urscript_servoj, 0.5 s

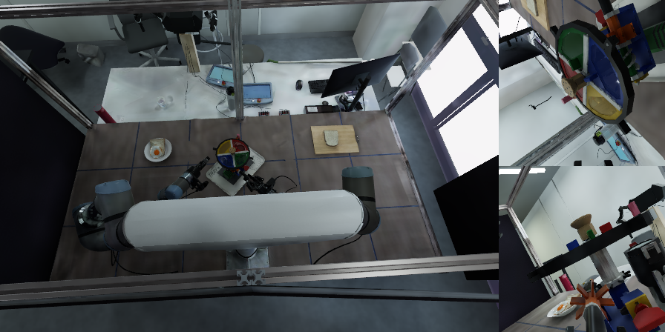R joints 11 -65 102 -177 -55 -146, 416 -30 166, 67 74 1, 66 -60 -46, 42. L joints -24 -94 -127 -142 -61 84, 457 198 366, 78 -47 -41, -5 61 -79, 22. Camera -192 -6 1651, 42 -3 -91, -7 -100 0
servoj([0.1947, -1.1343, 1.7740, -3.0900, -0.9638, -2.5417]) # right
rq_move(134) # right
servoj([-0.4200, -1.6487, -2.2150, -2.4827, -1.0671, 1.4601]) # left
rq_move(191) # left

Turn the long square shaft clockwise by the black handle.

servoj([0.1972, -1.1305, 1.7707, -3.0919, -0.9655, -2.5386]) # right
rq_move(249) # right
rq_move(192) # left
